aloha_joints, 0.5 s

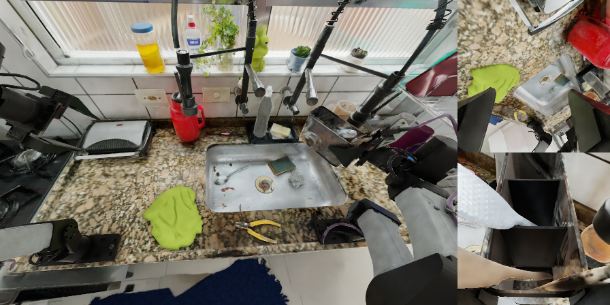R joints -42 31 13 3 -71 -24, 234 -402 177, 87 49 -8, 49 -85 17, 63. L joints 3 69 78 -76 11 -62, 235 350 251, 40 -17 -90, 80 -42 43, 86. Camera -83 0 561, 60 -7 -79, -7 -100 3
[0.054, 1.201, 1.365, -1.332, 0.189, -1.080, 0.99, -0.737, 0.538, 0.225, 0.052, -1.238, -0.417, 0.73]

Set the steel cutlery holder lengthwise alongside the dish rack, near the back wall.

[0.054, 1.201, 1.365, -1.334, 0.189, -1.080, 1.00, -1.039, 0.850, 0.187, 0.083, -1.384, -0.560, 0.26]
